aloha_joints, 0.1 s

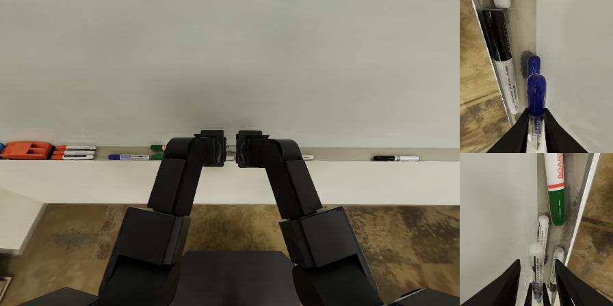R joints -12 -8 15 -88 -117 -64 -27, 551 -14 72, 54 19 -82, -83 1 -55, 39. L joints 12 4 -12 89 113 66 19, 556 58 65, 54 -19 -82, 84 0 55, 17. Torso joints 0. Base. Camera 218 26 622, 50 0 -87, 0 -100 0
[0.214, 0.076, -0.203, 1.553, 1.979, 1.153, 0.325, 0.17, -0.213, -0.140, 0.264, -1.533, -2.046, -1.109, -0.470, 0.39, 0.000, 0.000, 0.000, 0.000]

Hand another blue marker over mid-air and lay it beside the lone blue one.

[0.213, 0.076, -0.203, 1.553, 1.979, 1.153, 0.325, 0.09, -0.221, -0.135, 0.266, -1.504, -2.046, -1.085, -0.464, 0.38, 0.000, 0.000, 0.000, 0.000]
